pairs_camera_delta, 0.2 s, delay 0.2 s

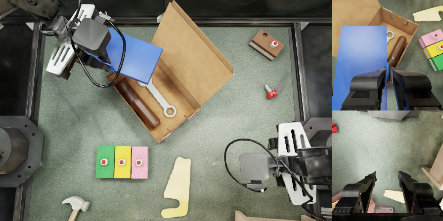R 251 115 533, -1 17 99, 9 98 -17, 43. L -137 -105 524, 48 35 80, -38 91 -17, 3. Camera 712, 0 -18 -98

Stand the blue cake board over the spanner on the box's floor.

R: position x=+0 y=+0 z=+0 rotation rx=+0.0 ry=+0.0 rz=-0.1 grip=-1 | L: position x=+47 y=+35 z=+25 rotation rx=+0.2 ry=+4.0 rz=+17.0 grip=-3
